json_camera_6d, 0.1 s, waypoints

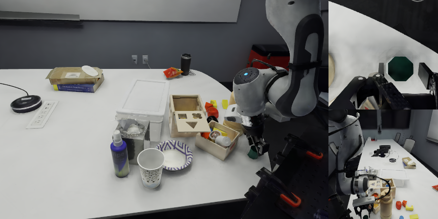R 358 151 770, 36 73 58, 23 54 -81, 55. Camera 592, 3 -83 -56
{"arm": {"position": [0.358, 0.151, 0.770], "rotation": [0.907, -0.421, -0.026, 0.227, 0.539, -0.811], "gripper": 0.055}}

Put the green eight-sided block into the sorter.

{"arm": {"position": [0.359, 0.159, 0.776], "rotation": [0.904, -0.425, -0.034, 0.226, 0.546, -0.807], "gripper": 0.056}}
